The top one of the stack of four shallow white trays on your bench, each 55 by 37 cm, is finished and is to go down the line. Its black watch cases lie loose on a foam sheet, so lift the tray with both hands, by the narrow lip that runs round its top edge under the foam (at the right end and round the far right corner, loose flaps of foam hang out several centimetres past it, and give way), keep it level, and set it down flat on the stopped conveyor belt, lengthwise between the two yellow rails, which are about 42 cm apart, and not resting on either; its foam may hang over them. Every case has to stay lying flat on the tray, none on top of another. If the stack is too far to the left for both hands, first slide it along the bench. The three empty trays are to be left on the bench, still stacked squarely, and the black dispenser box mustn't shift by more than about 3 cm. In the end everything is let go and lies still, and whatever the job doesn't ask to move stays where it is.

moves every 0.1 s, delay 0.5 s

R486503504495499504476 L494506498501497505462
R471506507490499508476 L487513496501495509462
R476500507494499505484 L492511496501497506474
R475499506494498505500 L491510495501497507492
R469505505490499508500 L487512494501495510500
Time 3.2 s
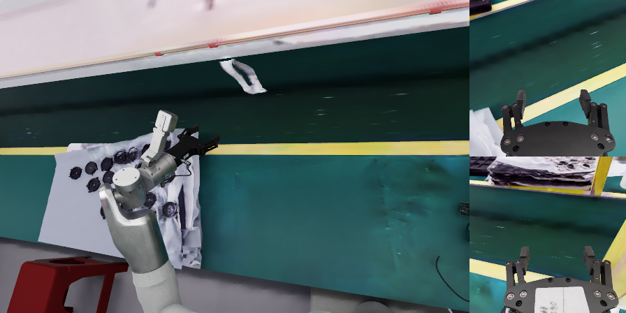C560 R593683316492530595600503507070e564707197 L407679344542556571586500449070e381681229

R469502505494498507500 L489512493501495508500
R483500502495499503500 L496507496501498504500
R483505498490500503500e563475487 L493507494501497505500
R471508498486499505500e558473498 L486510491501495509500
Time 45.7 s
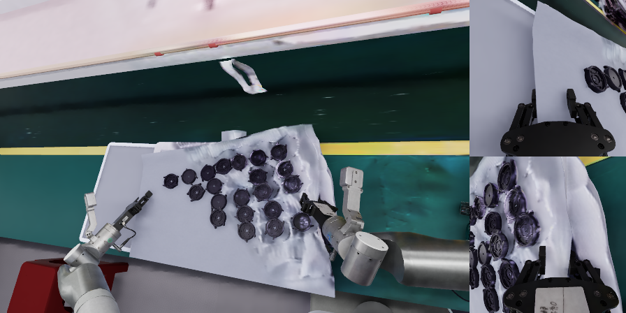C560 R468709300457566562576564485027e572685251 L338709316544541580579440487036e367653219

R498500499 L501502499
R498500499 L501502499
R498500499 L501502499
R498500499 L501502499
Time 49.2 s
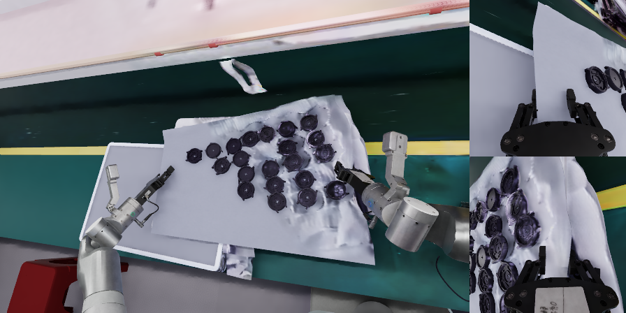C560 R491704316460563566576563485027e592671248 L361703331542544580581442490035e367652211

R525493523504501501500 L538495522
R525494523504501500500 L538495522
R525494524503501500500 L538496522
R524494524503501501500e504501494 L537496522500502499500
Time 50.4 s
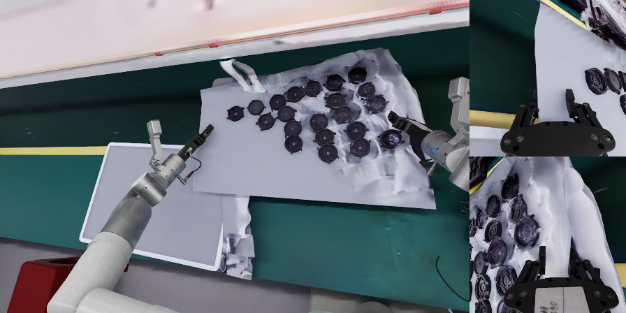C560 R528704345467557575576563485027e604665237 L397701360541542581581442490033e369628242

R518491527504500501500e493505507 L535499524
R518493527504500501500e492506507 L535499525
R517495527503501502500 L535500525e514512522
R515495527503501501500 L534501524e512516519
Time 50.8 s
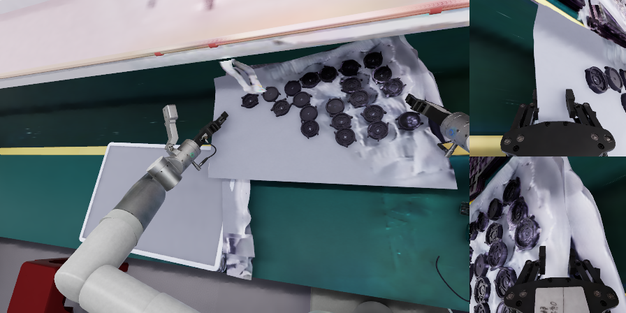C560 R539704355469555577576564485027e604664238 L408702369541544580581443490033e374626253

R514493529504501500500 L533502525
R514495530504500501500 L533504526
R514498529504500501500 L531501520499500499500
R504496517 L521500508
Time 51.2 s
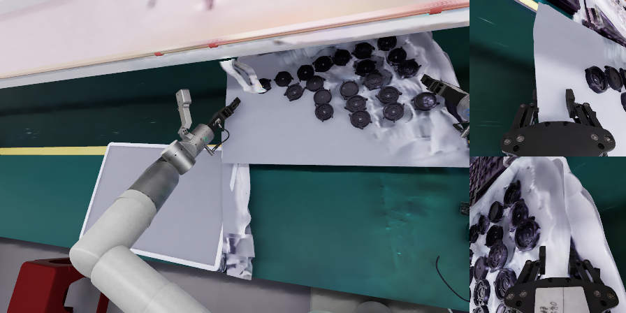C560 R548703365471552580576563486027e602665240 L417702378542544580581442490033e380626262

R495495506 L514498502
R490495501 L510499500
R490495501 L510499499
R490494501 L509499499
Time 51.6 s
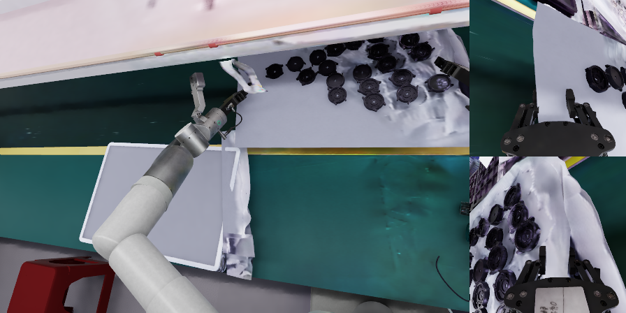C560 R559705377473550583576564486026e599665245 L427703390541545580582444490033e385634269

R490494501 L509498499
R490494501 L510498499
R490494501 L510499499
R490494501 L509499499
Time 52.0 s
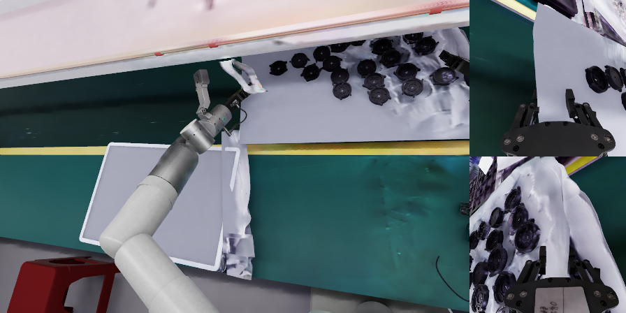C560 R562705380474549583576564486026e597665247 L429703391540545580582443491033e385637269

R486494492 L509498491
R483494484 L509498482
R481496473 L507499472
R480495466501498502500 L505499465
R482495477501497502500 L508499476
R482494477501497501500 L508498476500502498500e492490488
R481493470 L507496470e489489482
R480495468501497502500e509506479 L506497469500503498500
R480495468501497502500e508506478 L506498468500503498500
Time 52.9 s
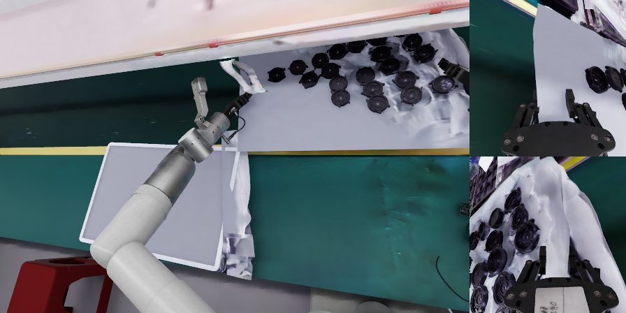C560 R560705372476549584576563485026e601665242 L427703384539545580582443492033e380636264

R480495465501497502500 L505497465500502498500
R480495468501497502500 L506498468499502497500
R480494468501497502500 L506498468499502497500e490500474
R479494465501497502500 L505497465500502498500e490503469
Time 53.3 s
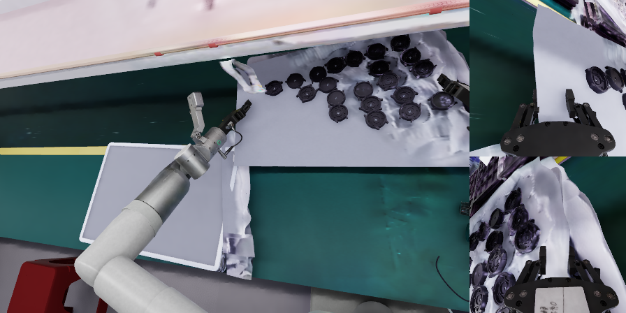C560 R557705362476549584576563485026e606665234 L425703374539545581582444492033e375634256

R480494467501497501500 L506496468500502498500
R481495472501497501500 L507496473500503497500
R482495476501497502500 L507496477500503497500
R483496479501497502500 L508497480500502497500
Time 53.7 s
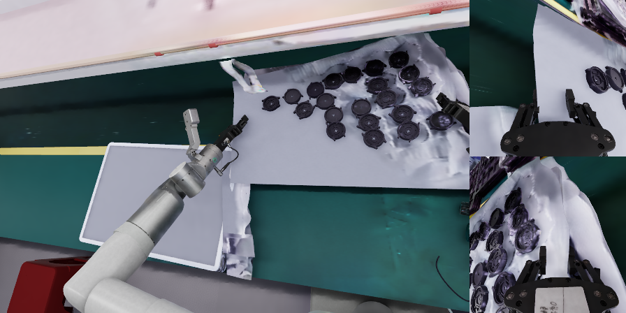C560 R554705350476549584576563485026e609666225 L422704361539545581582444492033e369635244

R484495482501497501500e501502490 L510496484500502497500
R485496487500497501500e500503493 L511496488500503498500
R485496489500497502500 L511495491500503498500
R486495490501497502500 L512495491500503498500
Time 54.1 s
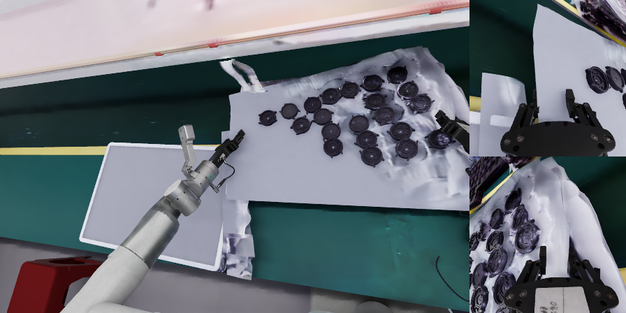C560 R551704340476549584576563485026e612664219 L419703351538545581582444492033e366637233

R486494490501497502500 L512496491500503497500
R486494490501497501500 L512496491500503497500
R486494491501497501500 L512496491500503498500
R487495491501497502500 L512496491500503498500
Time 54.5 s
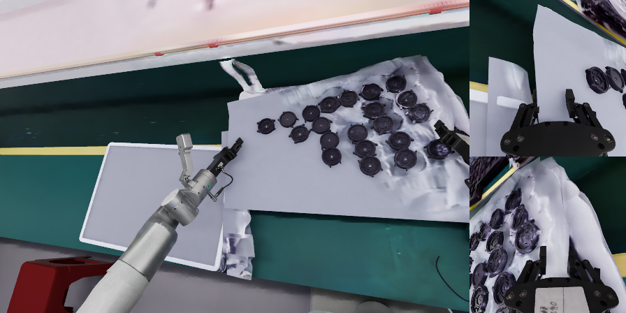C560 R550705333476549584576563485026e613663215 L417704345538545581582444492033e365640225

R487496492501497502500 L513496492500503498500
R487496494501497502500 L513497494500503498500
R488495496501497501500 L513497496500503497500
R488495496501497501500 L513497497500503497500
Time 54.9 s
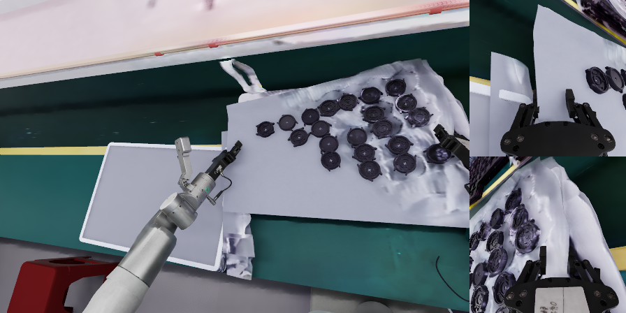C560 R549705331476549584576563485026e614663214 L417704343539545581582443492033e365641222

R488495496501497502500 L513497497500503498500
R488495497501497502500 L513497497500503498500
R488495497501497502500 L513497497500503498500
R487495497501497501500 L513497497500503498500
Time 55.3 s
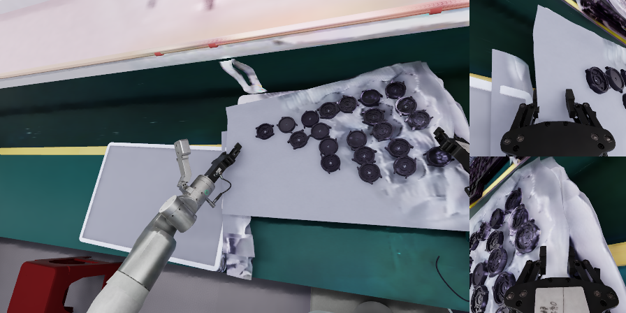C560 R549705329476549584576563485026e614662213 L416704341538545581582444492033e365643219

R487495497501497501500 L513497497500503498500
R488495497501497502500 L513497497500503498500e501513495
R488494497502497502500 L513496497500502497500e504526489
R488494497502497502500 L513494499500502497500e506533488
R487494497501497502500 L513492500501503497500e508533489
R487494497501497502500 L513493500501502497500e510533490
R487494497501497501500 L512494499501502497500e511533491
R487494498501497501500 L512494498501502497500e513533492
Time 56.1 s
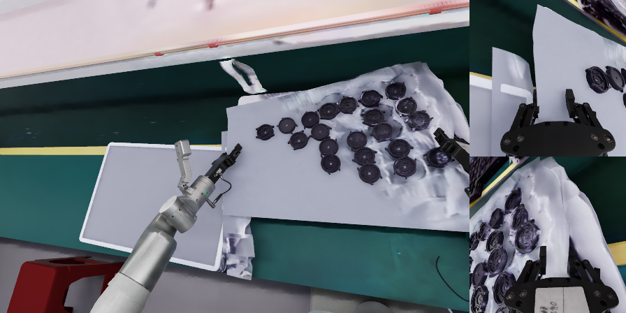C560 R549705329476549584576563485025e614662213 L416704341538545580583444492033e366646218

R487494498501497502500 L512494498500502496500e515532493
R487494498501497502500 L512494498500502496500e517532495
R487494498502497502500 L512493498501503496500e516527497
R487494498502497502500 L512493498501503496500
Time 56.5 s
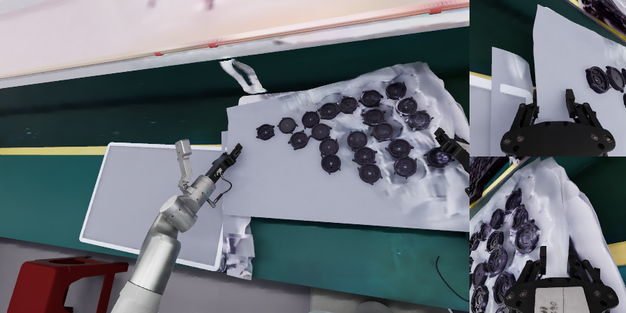C560 R549705329476549584576563485025e614662212 L417704341538546580583444492033e369659213

R487494498501497502500 L512494498501503497500
R487495497501496502500 L512496497500503497500
R487495497501496502500 L512496497500503497500
R487494497501497502500 L513496497500503497500
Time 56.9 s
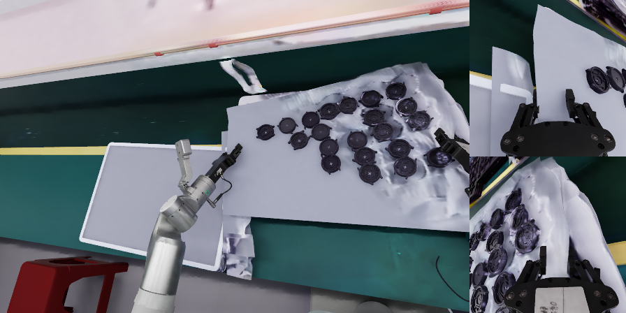C560 R549705329476549584576563484025e614662212 L417704341538546580583444493033e374672210

R487495497501497502500 L513496497500503497500
R487495497501497501500 L513497497500503497500
R487494497501497501500 L512497496500503497500
R487494497501497502500 L512497496500503497500
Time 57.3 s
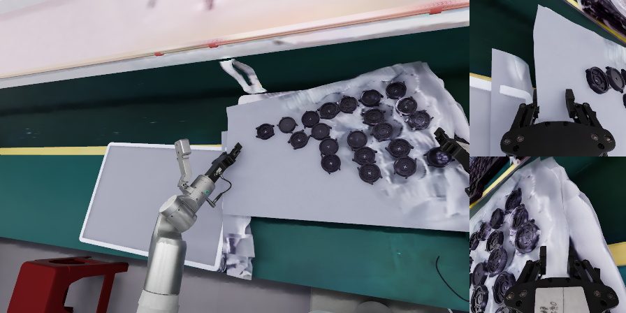C560 R549705329476549584576563485025e614662212 L417704341538545581583444492033e376675210

R486494498501497502500 L512496497500503497500
R486494498501497502500 L512496497500503497500
R490494506501497502500 L516496505500503497500
R494494515502497502500 L520496514500503497500
R498493525502497502500 L523495524501503497500
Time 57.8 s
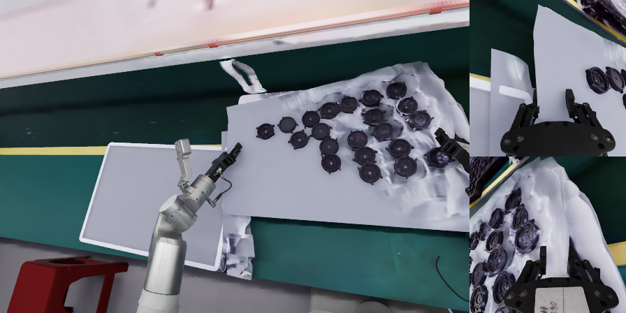C560 R549705329476549584576563485025e614662212 L417704341538545580582444492033e376675211

R499493530502497502500 L525495529501503497500
R495491521502497502500 L521494519500503497500
R495491522502497502500 L521494520500503497500
R497493528502497502500 L523496526500503497500
R499492533502497502500 L525496531500503497500
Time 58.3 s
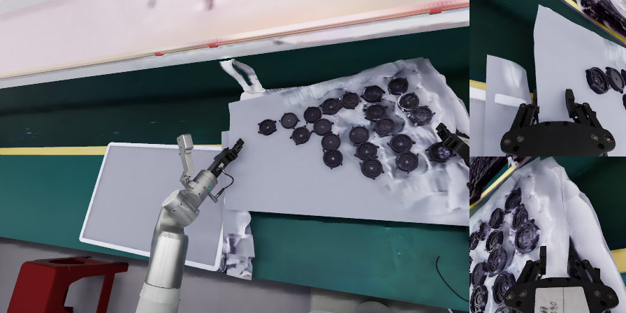C560 R551705333476549584576563485025e614663214 L419704346538545580582444492032e376675215

R499491534503497502500 L525495532500503497500
R498491534503498502500e485513521 L525495532501502497500
R498492534502498502500e484512522 L524496531501502497500
R497493534502498503500 L524497531500503496500
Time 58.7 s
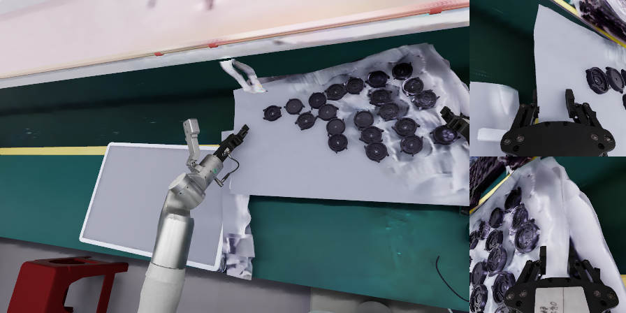C560 R555705342476549584576563485025e612665219 L422704355539545580582444492032e377676225

R497492535502497502500 L524496533500503496500
R497491535502497502500 L524495533500503497500
R496495535502498502500 L523498532500503497500
R495498536502498502500 L522501532500503496500
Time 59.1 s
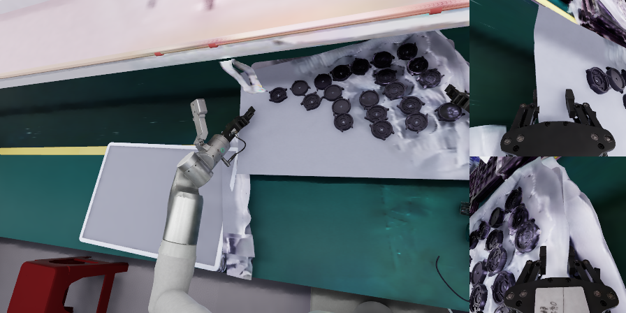C560 R560705357476548584576563485026e607668228 L428704370538545581583444492032e384681240

R496499535502498502500 L523503532500503496500
R495505532502498501500e473503527 L522509529500502497500
R493512530502498501500e470503527 L520516527500502497500
R490516527501498503500 L518520524500502497500
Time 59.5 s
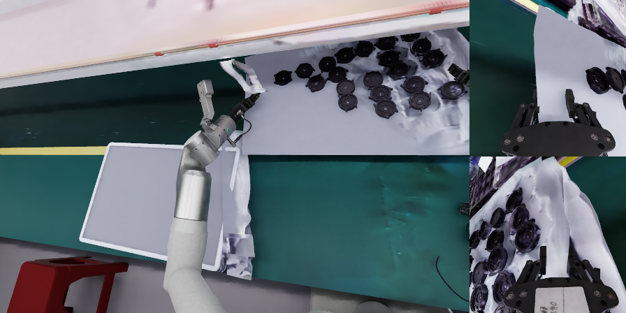C560 R565706371476548584576564486025e601670238 L433704385539545580582444492032e392682254

R489519518501498502500 L516524515500502497500
R487521510502497501500 L515526507500502497500
R486521505501497501500 L514525502500502497500
R486510504 L513514500500502497500
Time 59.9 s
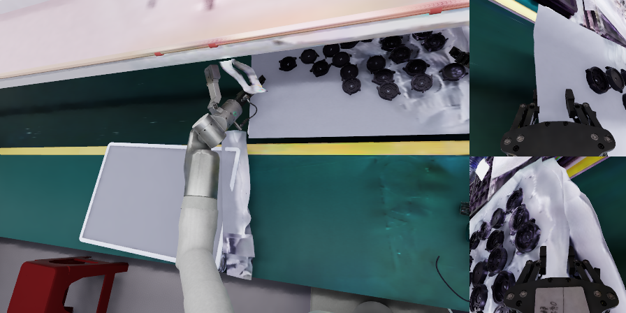C560 R568708383476547585576563487025e593670247 L436707396539545580582444491032e400679264

R485505504501498502500 L513510500500502497500
R486505503502498502500 L513509500500503497500
R486507502502497501500 L513510499500503498500
R485506502501497501500 L513507499
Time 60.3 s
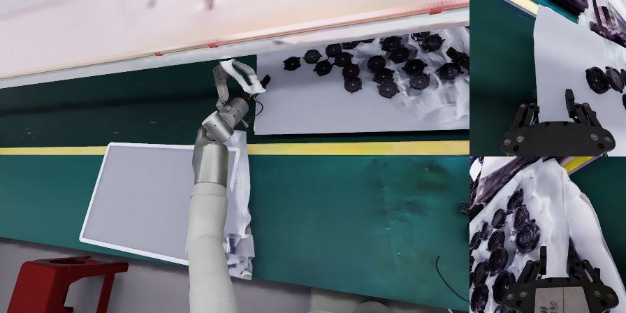C560 R570720390476546585576564487025e583670256 L437719403539545580582443491032e408677272

R485504502501497501500 L513506499501502497500
R485498502501497502500 L513502500501502497500
R485498502501498502500 L513501500500502497500
R485498503502498502500 L513502499
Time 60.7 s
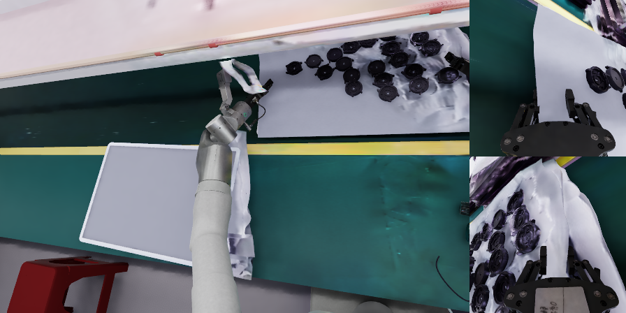C560 R570725390476546585575564486024e579671258 L437725404540545580582443491032e411677274

R485500503502497502500 L513503499
R485501502501497501500 L513504499
R485499502 L513504499
R485498502 L513503498
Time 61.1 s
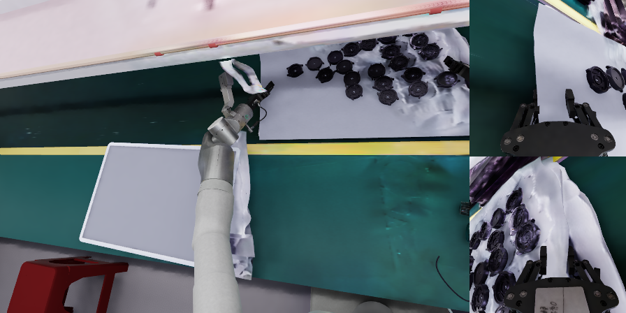C560 R570729390476547585576564486024e577671259 L437728404540545580582443491032e413677275

R485498502501497501500 L513503497
R485498501501497501500 L513503497
R485498501 L513503497
R485497501 L513503497
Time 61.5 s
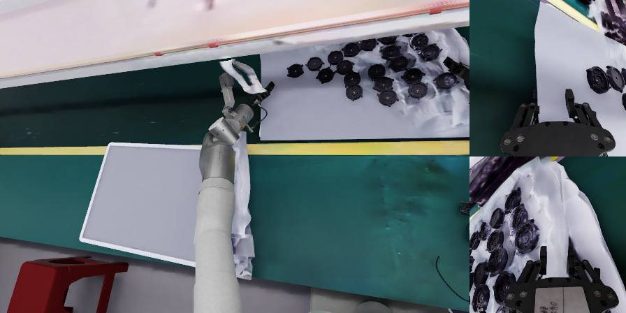C560 R570730390476546585575564487024e575671260 L437729404540544580581443491032e414676275

R485497501 L512503497
R485498501 L513503497
R485498501 L513503497
R489497500 L510501498
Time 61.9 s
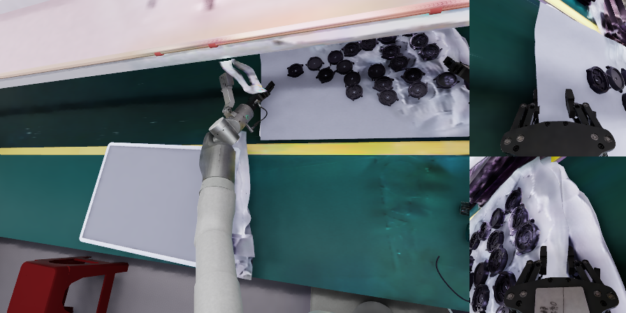C560 R570730391476546586575564487024e574671260 L437729404540544580581443490032e415676276

R492496500 L507498500
R493495501500497501515 L506497501499501498515
R494494503500498501515 L506496502500501499515
R498490499501499501510 L502493497500501499510
R504488493 L495490492
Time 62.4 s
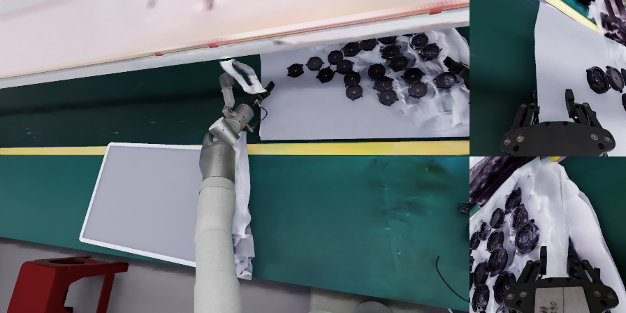C560 R570730391476546586575564487024e574671261 L437729404541544580581442490032e415675276

R507481486 L490482487
R507476481 L488478482
R506469474501499500532 L487471476501500499523
R506465469500500500532 L487467470501500499523
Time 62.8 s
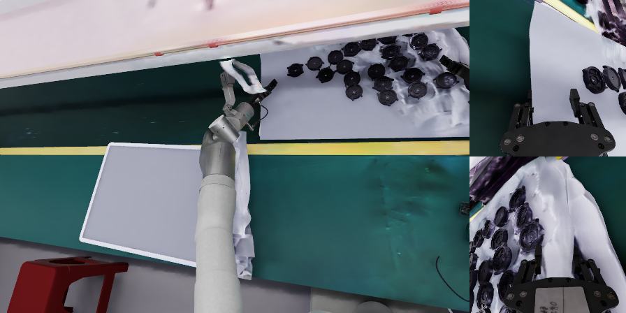C560 R569729391473546585575565489038e575671260 L439728405542545579581442490046e415675276

R504464471501500500521 L490466471501500499515
R501467475501499500505 L492470474
R500482486e510502484 L497484485
R500492495e501505494 L498496495
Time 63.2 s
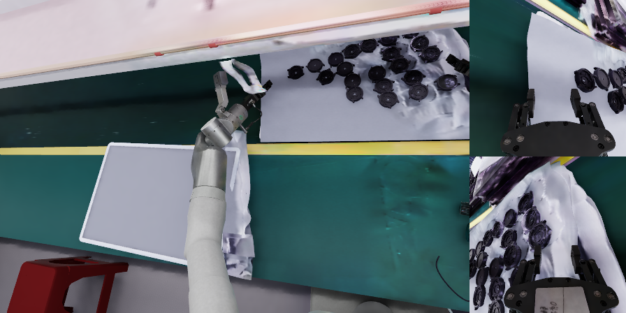C560 R571721384473545585575565489044e588672251 L435720399542545579581442490050e405679269

L500502498
hold
L500501498
L500501498
